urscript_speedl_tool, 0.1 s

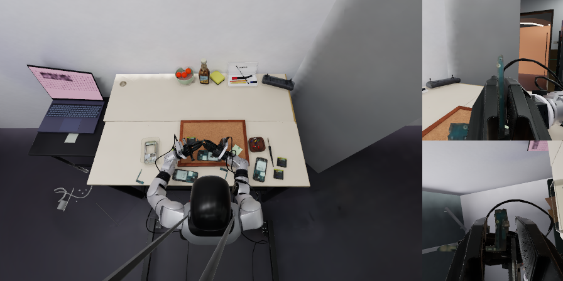R -38 860 405, -84 -23 50, -33 94 -12, 27. L -55 813 381, 87 -36 32, 34 -1 -94, 6. Camera 1002, -1 90 44, 100 1 0

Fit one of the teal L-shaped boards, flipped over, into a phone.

speedl(in_tool([-0.023, -0.005, 0.001, 0.02, -0.21, -0.21]), a=5) # right
rq_move(167) # right
speedl(in_tool([-0.020, 0.019, -0.039, -0.11, -0.28, 0.00]), a=5) # left
rq_move(252) # left
